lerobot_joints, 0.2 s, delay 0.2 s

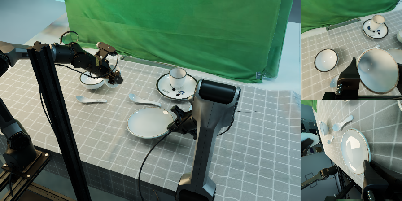R joints -1 104 -43 60 48 -44, 279 -141 52, 6 72 -69, -7 -69 -72, 8. L joints -28 85 -54 15 23 -19, 359 129 151, 60 -22 -77, -34 -94 0, 69. Camera -417 -340 838, 69 28 -67, 37 -93 0
{"right_j1.pos": -1.1, "right_j2.pos": 104.2, "right_j3.pos": -42.6, "right_j4.pos": 60.5, "right_j5.pos": 48.1, "right_j6.pos": -44.1, "right_grip.pos": 8, "left_j1.pos": -28.3, "left_j2.pos": 85.0, "left_j3.pos": -54.3, "left_j4.pos": 14.6, "left_j5.pos": 23.5, "left_j6.pos": -18.6, "left_grip.pos": 70}

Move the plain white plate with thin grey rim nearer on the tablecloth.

{"right_j1.pos": -1.0, "right_j2.pos": 103.3, "right_j3.pos": -43.5, "right_j4.pos": 60.4, "right_j5.pos": 49.5, "right_j6.pos": -43.2, "right_grip.pos": 0, "left_j1.pos": -28.3, "left_j2.pos": 85.0, "left_j3.pos": -54.3, "left_j4.pos": 14.6, "left_j5.pos": 23.5, "left_j6.pos": -18.6, "left_grip.pos": 51}
